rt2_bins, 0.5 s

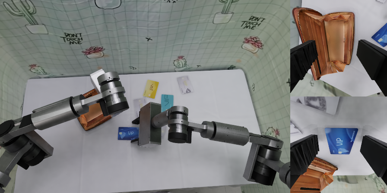R 376 42 31, 4 45 -89, -100 9 0, 69. L 478 144 123, 20 19 -96, -84 -47 -26, 67. Camera 190 14 832, 39 -2 -92, -5 -100 0

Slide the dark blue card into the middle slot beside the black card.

0 128 128 125 128 128 128 9 128 128 128 128 128 128 21
